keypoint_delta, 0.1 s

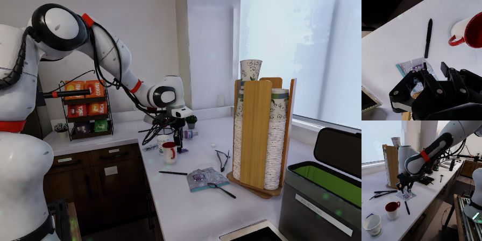R -24 365 818, 3 100 0, 14 0 99, 41. Camera 511, -1 27 96, 100 5 0

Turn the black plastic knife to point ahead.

R512571493482500497496501503
